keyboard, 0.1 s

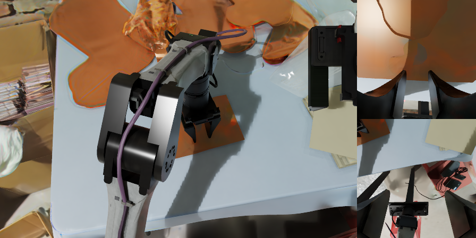R 213 406 262, 3 89 46, 100 0 -6, 87. L 7 704 376, -1 100 -5, 96 3 29, 33. Camera 721, -6 86 51, 100 7 0

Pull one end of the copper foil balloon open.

L> r1 s1 x1
